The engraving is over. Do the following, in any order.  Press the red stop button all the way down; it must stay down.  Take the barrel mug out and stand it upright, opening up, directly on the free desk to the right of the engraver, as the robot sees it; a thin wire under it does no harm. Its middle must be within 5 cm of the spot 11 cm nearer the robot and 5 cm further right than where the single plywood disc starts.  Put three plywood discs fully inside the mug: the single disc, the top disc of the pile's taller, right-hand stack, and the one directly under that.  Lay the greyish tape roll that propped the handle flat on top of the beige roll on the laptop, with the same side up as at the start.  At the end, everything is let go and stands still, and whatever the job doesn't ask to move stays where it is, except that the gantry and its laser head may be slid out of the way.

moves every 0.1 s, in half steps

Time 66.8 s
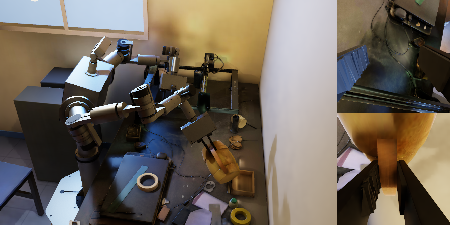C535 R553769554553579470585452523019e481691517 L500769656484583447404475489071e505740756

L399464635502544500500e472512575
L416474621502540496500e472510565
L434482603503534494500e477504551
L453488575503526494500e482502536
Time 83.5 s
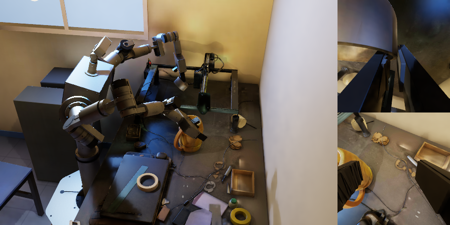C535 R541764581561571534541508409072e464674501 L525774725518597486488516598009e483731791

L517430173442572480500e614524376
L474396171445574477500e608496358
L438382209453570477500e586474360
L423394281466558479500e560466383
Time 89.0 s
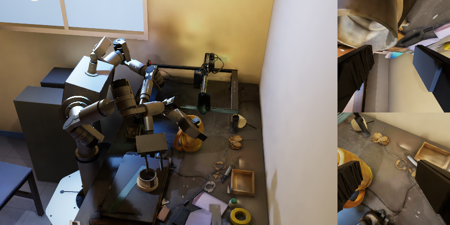C535 R541764581561571534541508409072e464674501 L485786540514562423598500518059e479725668

L499472510498500500505
L499478508
L499482506500500500510e505474506
L501480506500500500510e502474504
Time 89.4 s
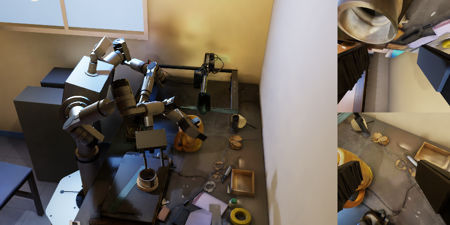C535 R541764581561571534541508409072e464674501 L485782542514561422598500518070e481721670

L502486504
L500496502
hold
hold
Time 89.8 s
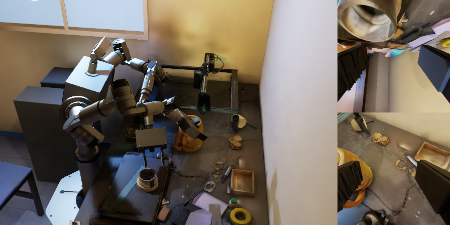C535 R541764581561571534541508409072e464674501 L485781543514561422598500518071e481719671

hold
hold
hold
hold
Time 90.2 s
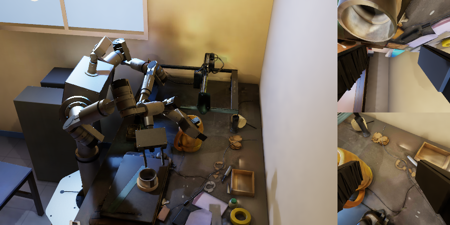C535 R541764581561571534541508409072e464674501 L485781543514561422598500518071e481719671

hold
hold
hold
hold
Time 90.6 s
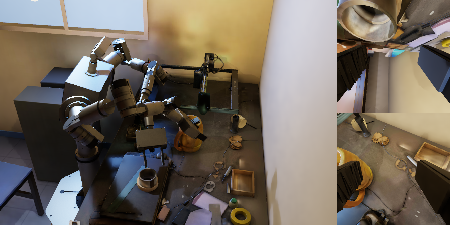C535 R541764581561571534541508409072e464674501 L485781543514561422598500518071e481719671

hold
hold
hold
hold
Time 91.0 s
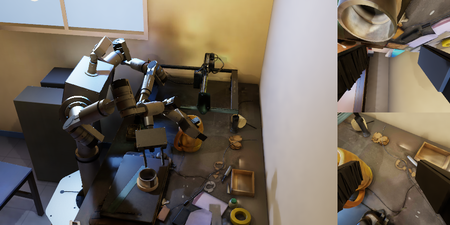C535 R541764581561571534541508409072e464674501 L485781543514561422598500518071e481719671

done
